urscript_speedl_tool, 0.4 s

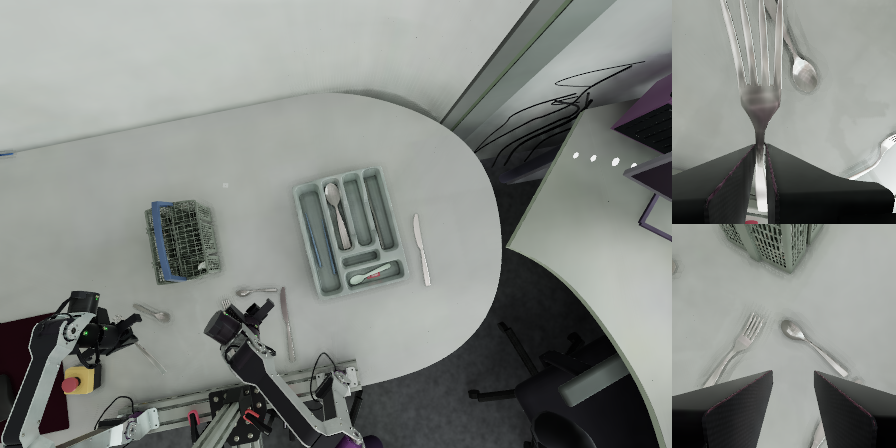R -237 952 -146, -25 94 23, 71 1 71, 31. L -558 981 -223, 22 94 -26, 78 -1 62, 4. Camera 1094, 0 99 10, 100 0 0

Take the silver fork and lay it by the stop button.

speedl(in_tool([-0.026, 0.110, -0.002, -0.06, -0.06, 0.19]), a=5) # right
rq_move(163) # right
speedl(in_tool([0.007, -0.051, 0.021, 0.13, -0.04, 0.32]), a=5) # left
rq_move(255) # left
